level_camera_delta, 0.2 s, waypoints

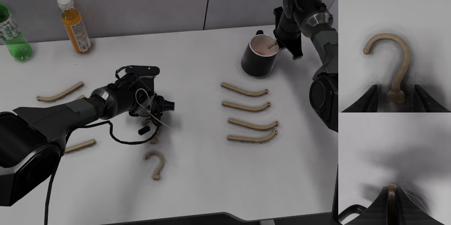R 320 632 572, 19 94 30, 27 24 -93, 6. L -53 699 401, 8 93 37, 99 -5 -9, 37. Camera 714, 0 87 49, 100 0 0

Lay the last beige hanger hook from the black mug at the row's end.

R509476501499501500494 L524440518524531500501
